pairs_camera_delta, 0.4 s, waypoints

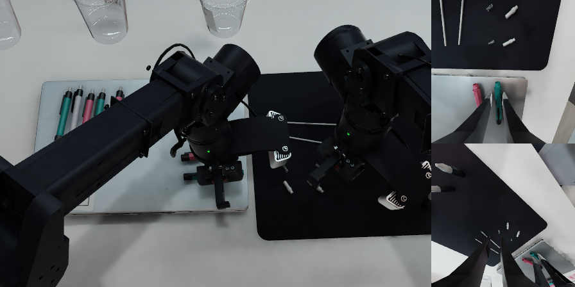R 181 28 834, 3 45 89, -75 60 -27, 17. L 15 39 882, 21 43 88, 7 89 -45, 19. Camera 849, -2 -44 -90

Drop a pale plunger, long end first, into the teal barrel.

R: position x=+0 y=+0 z=+0 grip=-1 | L: position x=-3 y=+3 z=+6 rotation rx=-0.2 ry=-1.5 rz=+0.8 grip=-19
